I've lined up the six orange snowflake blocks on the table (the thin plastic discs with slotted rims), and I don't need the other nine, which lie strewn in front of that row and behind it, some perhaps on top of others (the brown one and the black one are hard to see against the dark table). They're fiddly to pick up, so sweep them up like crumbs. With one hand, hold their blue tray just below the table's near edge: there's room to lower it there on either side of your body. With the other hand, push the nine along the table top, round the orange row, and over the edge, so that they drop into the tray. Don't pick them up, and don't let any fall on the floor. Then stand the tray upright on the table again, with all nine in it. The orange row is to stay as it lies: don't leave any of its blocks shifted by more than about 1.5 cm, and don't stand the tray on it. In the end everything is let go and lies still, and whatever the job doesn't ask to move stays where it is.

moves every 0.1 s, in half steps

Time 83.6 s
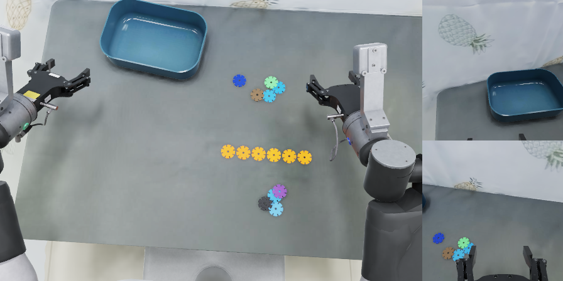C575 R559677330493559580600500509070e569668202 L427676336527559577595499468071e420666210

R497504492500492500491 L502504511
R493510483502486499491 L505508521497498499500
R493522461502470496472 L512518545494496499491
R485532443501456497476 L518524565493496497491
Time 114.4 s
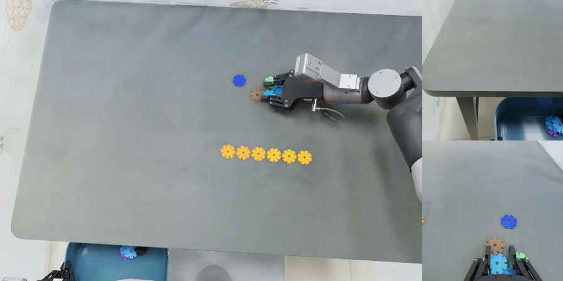C575 R530710335419555520522497597026e597644248 L415730238509567574600493494003e434621149

R499516498
R498514497
R498514497
R498514497
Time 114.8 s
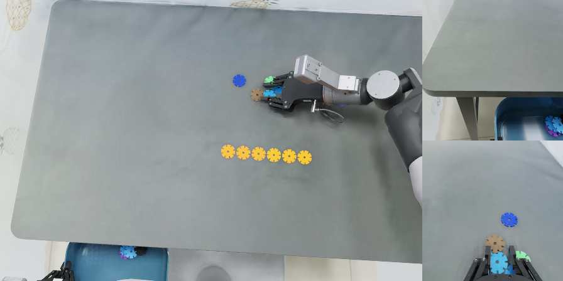C575 R530711335419554520522496597026e596644248 L415730238509567574600493494003e434621149

R498512497
R499508498
R501508497
R499508496
R499508496
R501508497
R501506497
R501506497
R501506497
R501506497
R502506496
R502506496
R501506497
R501498494497496499500
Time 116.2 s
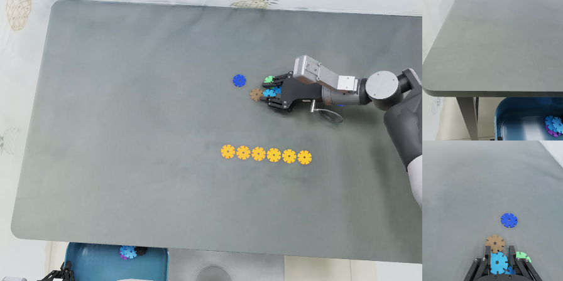C575 R529711335418554520522497598026e595644249 L415730238509567574600493494003e434621149

R501490494497490499500
R501492497500494500500
R499494503
R498494501
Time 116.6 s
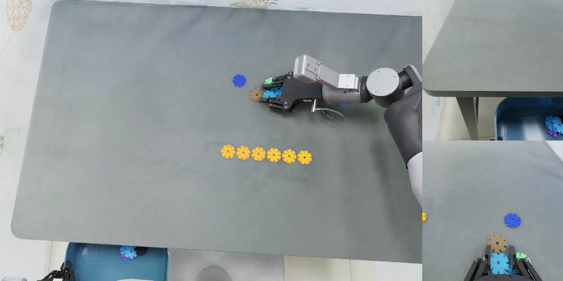C575 R529711334418555517519498598026e595644250 L415730238509567574600493494003e434621149

R499494503
R499494503
R499494503
R499496503
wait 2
R500504500
R498508501
R489508498500498500500
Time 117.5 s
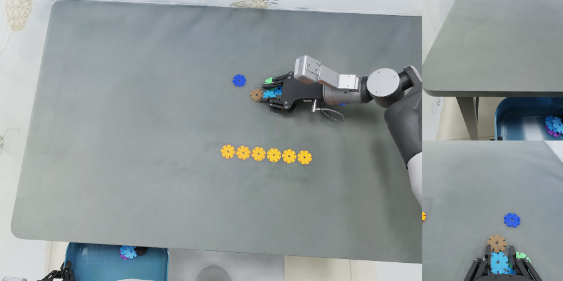C575 R529711334418554517518497598026e594644250 L415730238509567574600493494003e434621149

R478504493500494500500
R466502489499482498500
R459500487499470498500
R445500487500472500500
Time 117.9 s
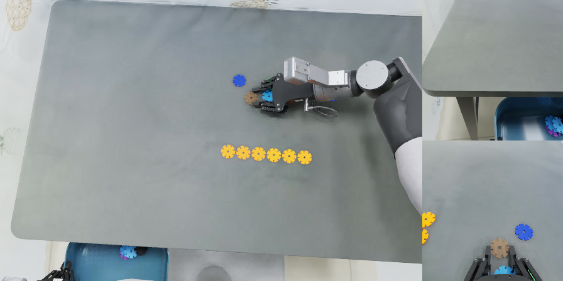C575 R522712331416555505505497600026e589644255 L415730238509567574600493494003e434621149

R435498484500478500500
R432500472500480500500
R434500471500480500500
R435500465500480500500e477492523
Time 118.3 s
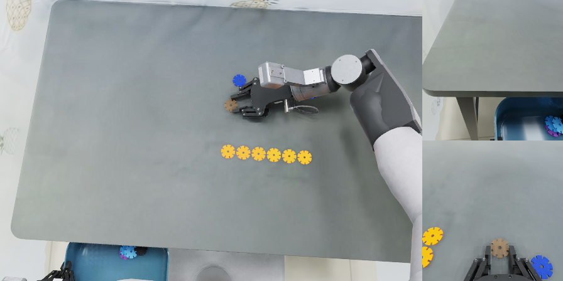C575 R510711326416554494491497600026e583644259 L415730238509567574600493494003e434621149

R436500464500478500500e477490523
R442502462499476498500
R439500462500478500500
R440500459500480500500
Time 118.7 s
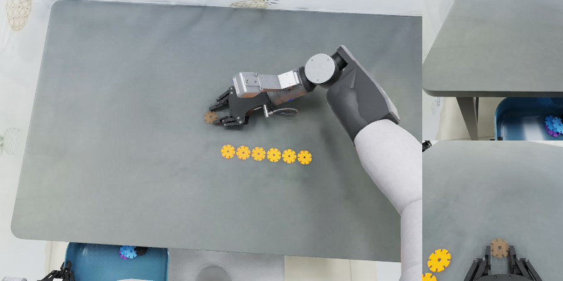C575 R498712319418555482477497597026e578643263 L415730238509567574600493494003e434621149

R442500455500478500500
R441500453500478500500e474492518
R441500453500480500500e476490519
R449504450501478497500
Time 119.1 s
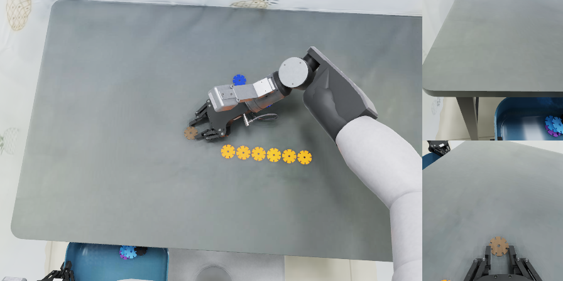C575 R489712311421554472465498594026e574643265 L415730238509567574600493494003e434621149

R446502447500478500500
R447500444500478500500
R449500443500476500500
R450500442500478500500
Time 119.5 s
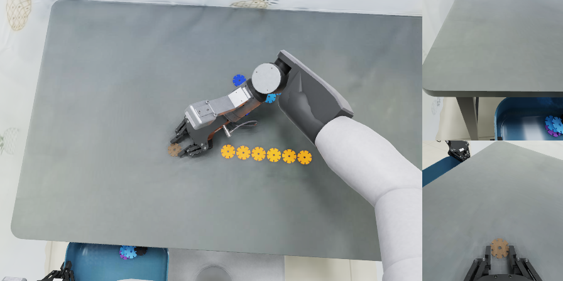C575 R477712300427554459450497586026e568643267 L415730238509567574600493494003e434621149

R450502445500482500500e477490513
R453502443500486500500e486490512
R459504441501484497500
R460502438501484497500
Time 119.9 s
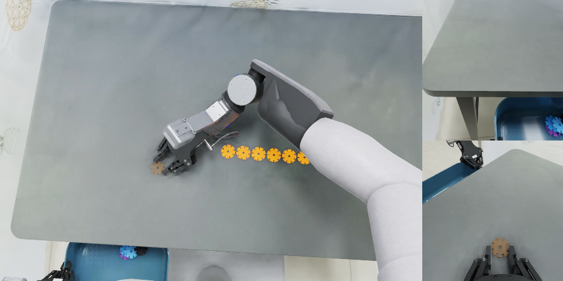C575 R468712289431555452442497581026e564643268 L415730238509567574600493494003e434621149

R458502436500484500500
R459502434500484500500
R459502434500484500500
R461502432500486500500e480494506
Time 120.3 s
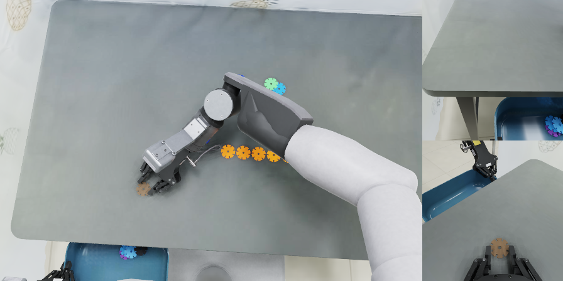C575 R460712277436554446434497575026e561643268 L415730238509567574600493494003e434621149

R462502431498488501500e481494508
R469502434501490497500
R466502433
R467502431
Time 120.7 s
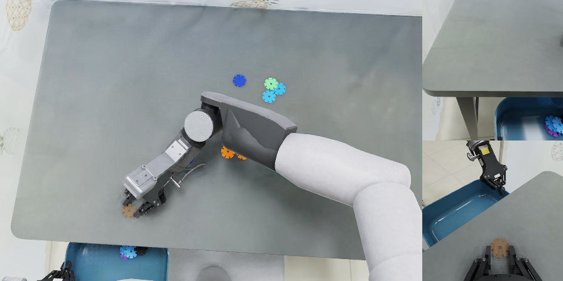C575 R453712265438555444431497572026e559643268 L415730238509567574600493494003e434621149

R469502427
R467502428
R467502428
R470502436
